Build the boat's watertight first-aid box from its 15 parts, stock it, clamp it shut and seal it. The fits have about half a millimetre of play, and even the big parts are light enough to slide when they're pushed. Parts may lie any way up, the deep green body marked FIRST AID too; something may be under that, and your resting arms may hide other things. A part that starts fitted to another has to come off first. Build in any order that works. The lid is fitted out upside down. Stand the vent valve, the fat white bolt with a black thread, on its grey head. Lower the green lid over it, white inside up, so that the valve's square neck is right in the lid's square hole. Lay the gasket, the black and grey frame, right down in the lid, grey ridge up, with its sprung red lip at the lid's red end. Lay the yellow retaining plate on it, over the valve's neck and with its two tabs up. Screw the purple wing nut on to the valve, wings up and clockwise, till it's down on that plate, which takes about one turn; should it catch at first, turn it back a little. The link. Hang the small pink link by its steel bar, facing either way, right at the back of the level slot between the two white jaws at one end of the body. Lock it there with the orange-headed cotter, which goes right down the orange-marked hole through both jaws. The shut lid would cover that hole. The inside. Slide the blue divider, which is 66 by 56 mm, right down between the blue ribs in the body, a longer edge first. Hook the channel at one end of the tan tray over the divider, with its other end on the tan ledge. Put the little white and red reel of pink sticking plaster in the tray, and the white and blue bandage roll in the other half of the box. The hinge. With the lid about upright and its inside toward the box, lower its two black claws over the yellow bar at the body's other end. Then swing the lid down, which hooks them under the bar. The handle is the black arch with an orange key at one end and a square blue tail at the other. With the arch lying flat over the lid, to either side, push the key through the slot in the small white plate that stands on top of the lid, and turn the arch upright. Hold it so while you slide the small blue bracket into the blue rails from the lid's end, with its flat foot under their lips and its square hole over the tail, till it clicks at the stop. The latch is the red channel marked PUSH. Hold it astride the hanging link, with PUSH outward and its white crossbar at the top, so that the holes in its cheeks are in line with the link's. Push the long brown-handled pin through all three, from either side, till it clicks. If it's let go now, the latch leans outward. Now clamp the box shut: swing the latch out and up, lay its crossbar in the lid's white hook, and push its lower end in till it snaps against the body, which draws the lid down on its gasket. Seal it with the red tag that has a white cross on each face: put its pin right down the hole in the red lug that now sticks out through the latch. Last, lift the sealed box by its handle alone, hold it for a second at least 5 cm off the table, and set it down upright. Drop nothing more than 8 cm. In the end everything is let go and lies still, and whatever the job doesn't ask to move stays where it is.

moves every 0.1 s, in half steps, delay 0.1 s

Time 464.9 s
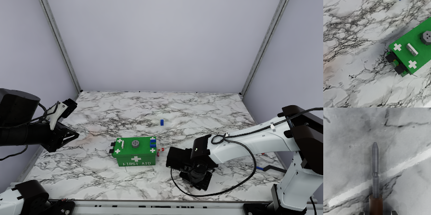C541 R537665321507598516588501453022 L431608338540571558583499444018

hold
R504480497501500498500
R505460494502500496500
R526442510509504491500
R553432528518506486500
R579438543527506480534
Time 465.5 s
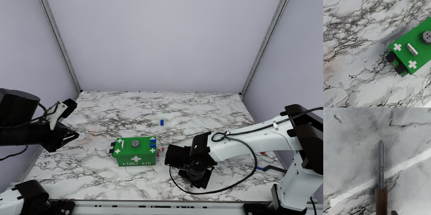C541 R536662322508598517588501452022 L431608338540571558583499444019

R596448550534506474534
R590464548530506474521
R601480548531506468500
R609488550532506466500
